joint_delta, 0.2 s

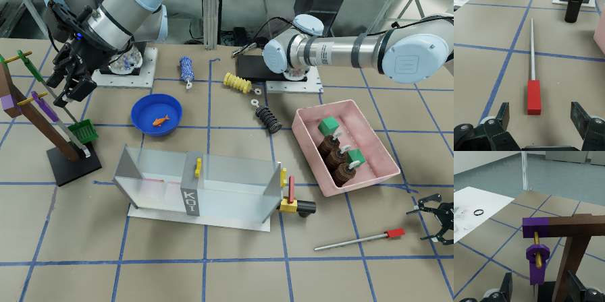R joints 103 -97 120 -140 -142 58, 478 -342 354, 44 -71 -55, -85 -52 0, 64. L joints -45 -149 -51 -107 49 -221, 706 640 54, 14 -78 -61, -98 -17 0, 74. Camera 874 6 796, -50 7 -87, 2 100 7

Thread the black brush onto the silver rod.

R520482473569490529501 L500500500500500500501
